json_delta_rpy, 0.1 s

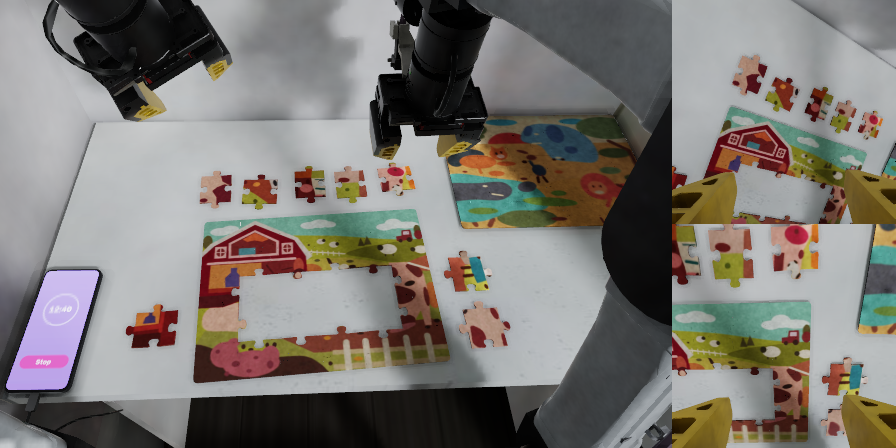R 340 -128 165, 10 1 -99, 5 -100 -1, 56. L 350 121 252, 39 -12 -91, 42 -86 30, 56. Camera -37 -8 571, 56 -4 -83, -5 -100 2

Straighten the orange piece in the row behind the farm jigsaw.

{"right": {"position": {"x": -4.1, "y": -7.0, "z": 6.2}, "rotation": {"roll": 0.1, "pitch": -0.6, "yaw": 0.2}}}
